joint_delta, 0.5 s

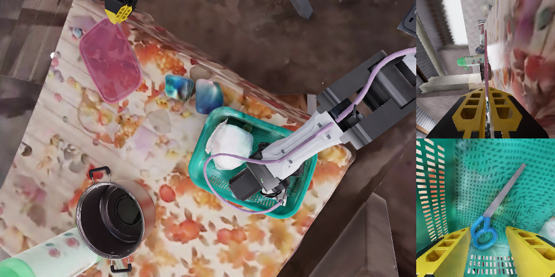R joints 159 131 97 -51 0 -46, -417 -68 -207, -7 2 -100, -41 91 5, 56. L joints 121 127 40 79 -63 84, -332 493 -127, -100 -7 -7, 7 -1 -100, 2. Camera -211 -134 696, -28 27 -92, 47 -80 -38

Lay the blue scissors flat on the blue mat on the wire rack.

R500500500495497498482 L500500500500500500498
